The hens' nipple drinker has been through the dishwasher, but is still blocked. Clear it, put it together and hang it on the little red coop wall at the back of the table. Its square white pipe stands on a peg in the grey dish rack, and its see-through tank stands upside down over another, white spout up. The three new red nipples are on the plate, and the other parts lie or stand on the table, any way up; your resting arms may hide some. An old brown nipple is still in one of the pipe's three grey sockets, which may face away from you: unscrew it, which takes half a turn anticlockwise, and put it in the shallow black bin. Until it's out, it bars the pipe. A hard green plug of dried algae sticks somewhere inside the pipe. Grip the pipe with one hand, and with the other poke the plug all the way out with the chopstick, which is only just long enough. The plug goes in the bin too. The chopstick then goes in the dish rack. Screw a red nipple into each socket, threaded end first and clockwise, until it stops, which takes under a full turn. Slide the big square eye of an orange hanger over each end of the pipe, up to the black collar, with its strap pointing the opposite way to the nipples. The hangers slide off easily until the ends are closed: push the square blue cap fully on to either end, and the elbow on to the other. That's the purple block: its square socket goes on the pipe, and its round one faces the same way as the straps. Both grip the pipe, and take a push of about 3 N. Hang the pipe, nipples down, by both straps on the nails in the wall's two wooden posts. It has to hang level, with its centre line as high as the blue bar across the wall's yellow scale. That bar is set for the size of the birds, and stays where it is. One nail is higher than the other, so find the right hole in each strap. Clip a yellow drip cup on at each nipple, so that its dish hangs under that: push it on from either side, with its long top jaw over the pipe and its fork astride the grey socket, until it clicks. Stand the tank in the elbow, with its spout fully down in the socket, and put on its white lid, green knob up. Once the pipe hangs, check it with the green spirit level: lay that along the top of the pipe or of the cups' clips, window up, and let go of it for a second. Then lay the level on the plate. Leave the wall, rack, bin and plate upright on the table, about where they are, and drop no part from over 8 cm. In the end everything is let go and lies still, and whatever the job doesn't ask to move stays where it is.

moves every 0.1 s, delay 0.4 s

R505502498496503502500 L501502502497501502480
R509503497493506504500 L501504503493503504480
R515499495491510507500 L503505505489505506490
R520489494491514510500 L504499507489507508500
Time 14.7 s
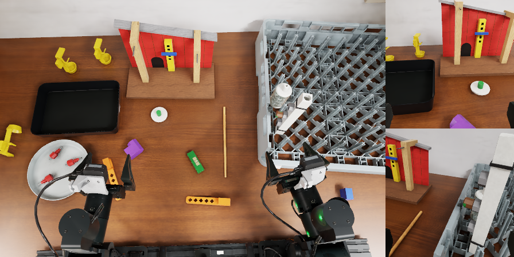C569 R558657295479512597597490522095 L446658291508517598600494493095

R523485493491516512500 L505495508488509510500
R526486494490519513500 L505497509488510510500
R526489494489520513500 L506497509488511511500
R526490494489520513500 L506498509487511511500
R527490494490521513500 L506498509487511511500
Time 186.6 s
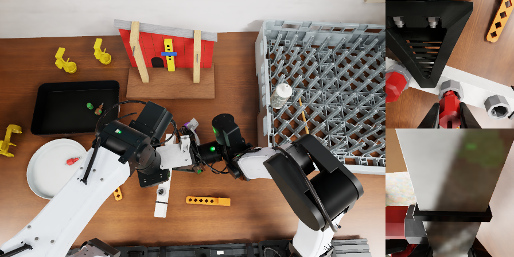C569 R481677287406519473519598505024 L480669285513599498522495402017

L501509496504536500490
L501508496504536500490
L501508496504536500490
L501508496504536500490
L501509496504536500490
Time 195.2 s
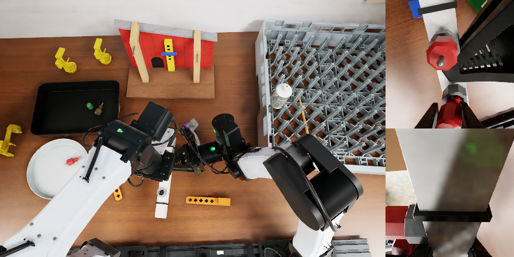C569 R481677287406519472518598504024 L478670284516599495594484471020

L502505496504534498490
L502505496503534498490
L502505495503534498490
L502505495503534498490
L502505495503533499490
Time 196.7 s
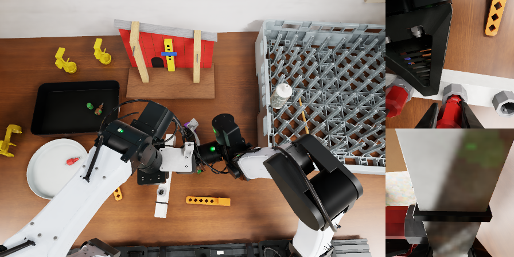C569 R481677287406519472518598504024 L482670285512599499503499400020

L499507494503534500490
L499507494503533500490
L498507494504533501490
R500499498 L498507494504533501490
R500499498 L498507495504534501490
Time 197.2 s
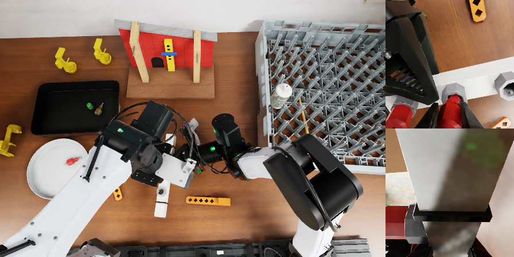C569 R481678288406519473519598504024 L483669285513599501462506408020

R500499498 L498508495502524501490
R500499498 L498508495500515501490
R500499498 L498508495499507501490
R500499498 L498507495499504501490
R500499498 L498507495
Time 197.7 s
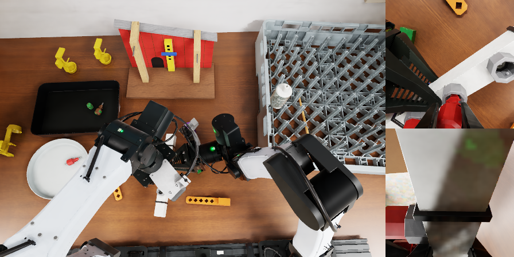C569 R481678288406519473519598504024 L483669284513599503430511430020

R500499498 L498507495
R500499498 L497507495
R500499498 L497506495
L498504496
L498503497
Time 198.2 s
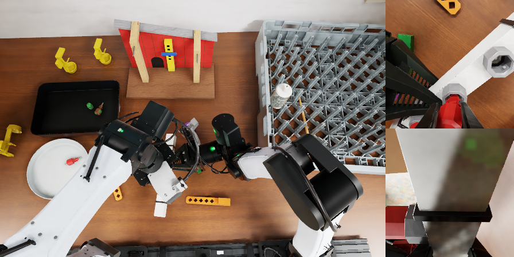C569 R481678288406519473519598504024 L483670283514599503425512435020

L497503497
L498503497
R500498499 L498502498
R500498499
R500498499 L500500499499499500491
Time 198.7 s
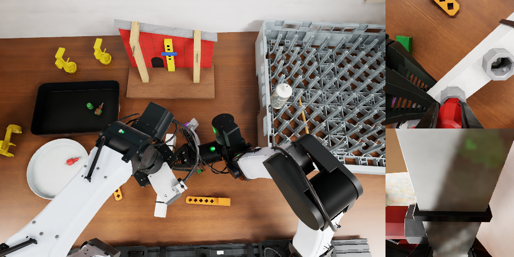C569 R481678288406519473519598504024 L483671283514599502425512435019

R500498499 L500500499499499500492
R500498499 L500498500500499500492
R500498499 L500496500
R500498499 L500496500500499500523
R500498499 L500496500500499500524
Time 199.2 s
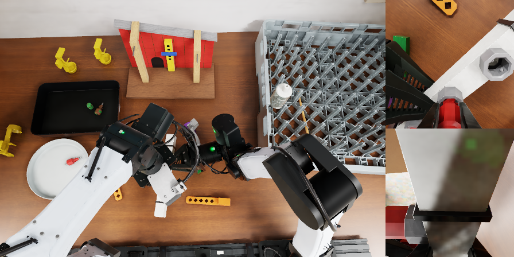C569 R481678288406519473519598504024 L483671283513599502425511435017

L500495501500499499515
R500501503 L502495501
R499501504 L503495502
R499501504 L503495502
R500501504 L503495502497478498500
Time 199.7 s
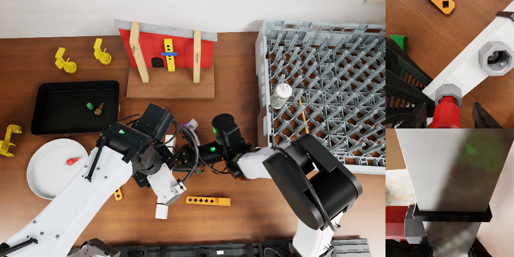C569 R481677286406518470517598504024 L482671282511599502425510435040

R499501503 L503495502493455498500
R500500503 L503495503490437498500
R500500502 L503495503489428499500
L503495503488424499500
L503495503488422499500
L503495503488421499500
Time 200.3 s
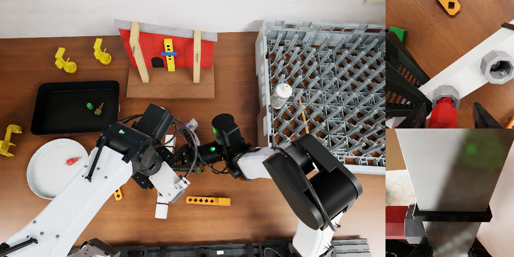C569 R481677287406518472518598504024 L482671283511599499448505415040

L503495503487420499500
L503495503487420499500
L503495504488420499500
L503495504488420499500
L503495504488420499500
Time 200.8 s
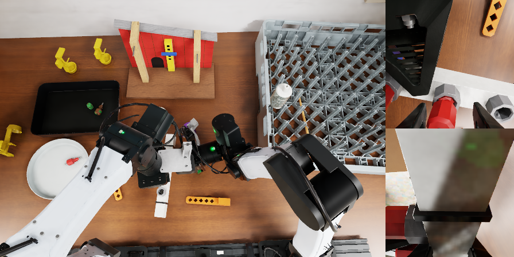C569 R481677287406519472518598504024 L480672283513599495538490408040

L502495504488419499500
L502496504488420499500
L502496504488420500500
L501496504488420500500
L501496504488419500500
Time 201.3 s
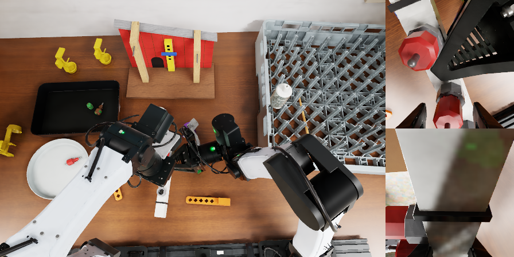C569 R481677287406519472518598504024 L478672282518598493596481481040

L501496504488419500500
L501496504488419500500
L501496504488420500500
L501496504492442500500
L501496504496464500500
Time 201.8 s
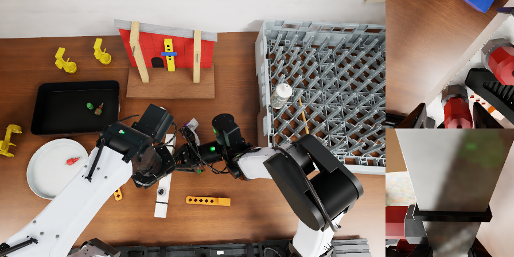C569 R481677287406519472518598504024 L478672280522598496569488571040

L502496505499482499500
L502496505501491499500
L502496505502495499500
L501496505502497499500
L501496504
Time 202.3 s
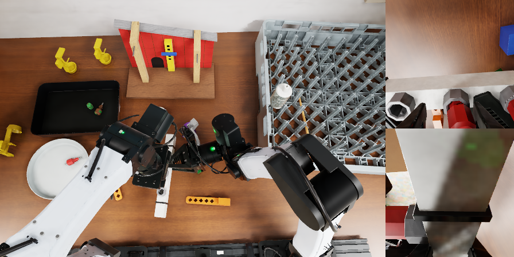C569 R481677287406519472518598504024 L479672279522598499511499599040

L501496503
L500497503
L500498502
L500498501
L500498501
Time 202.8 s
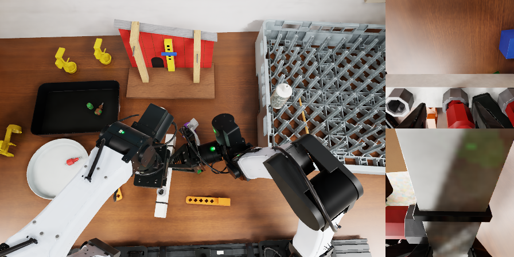C569 R481677287406519472518598504024 L479671279522598500506499600040

hold
hold
hold
hold
L499497501
L498494502
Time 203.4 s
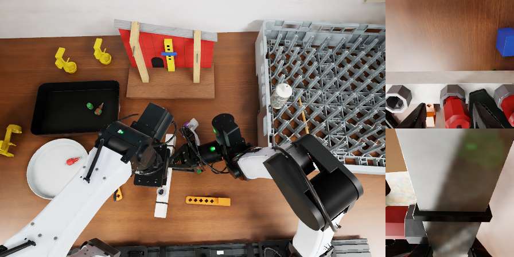C569 R481677287406519472518598504024 L479671280522597501506498600040

L498495502
L499498500
L499500498499501501468
L499500498499501501468
L499501497499501501486
L499501498499501501490
L499501498499501501490
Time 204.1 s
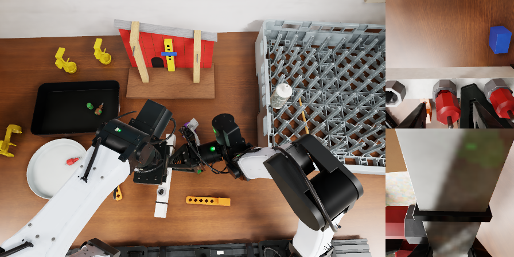C569 R481677287406519472518598504024 L480669282523597503505496600023

L499501498499501501490
L500504498
L500506498
L500506498502518501490
L500506498505536501490
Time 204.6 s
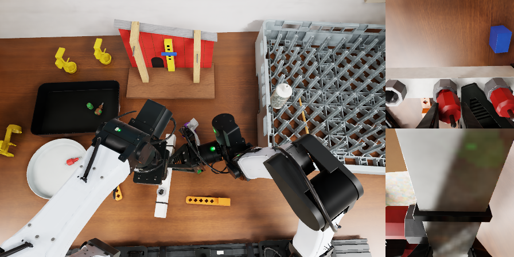C569 R481677287406519472518598504024 L480669281523597503506496600018

L500507498508551501490
L500507498510558501490
L499507498509553501490
L498507497507547502490
L498508497506541502490
L498508498506538502490
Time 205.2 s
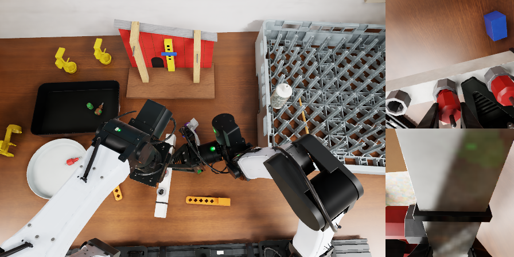C569 R481677287406519472518598504024 L479669282524597500543489590018

L498508498506537502490
L498508499506536502490
L498508499506536502490
L498508499506537502490
L498509499507538502490
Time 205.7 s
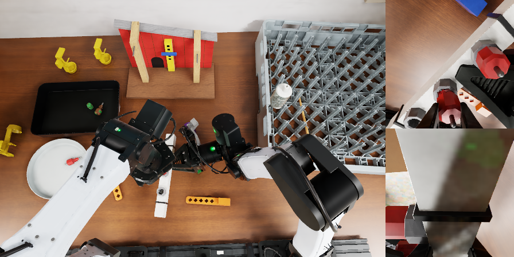C569 R481677288406519473518598504024 L479669282524597497581482556018

L500500500500500500490
L500500500500500500490
L500500501500497500490
L501500502
hold
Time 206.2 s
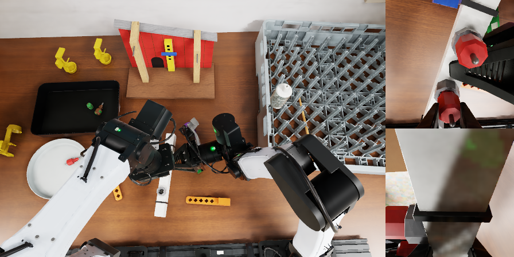C569 R481677288406519473518598506024 L479669283522597495595479523018

L501500501501500500514
L500500501501500500511
L500500501501500500507
hold
R500502501
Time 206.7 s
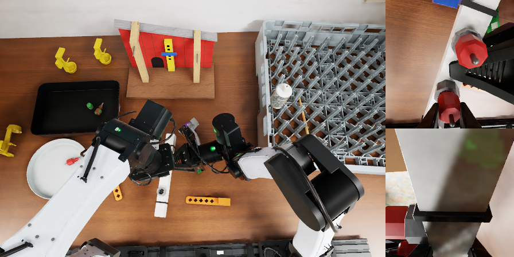C569 R481677287406519472518598505024 L479669283523597495594479527020

R499502501
L499502500
R500502501 L498503501
L498503500
L498504500
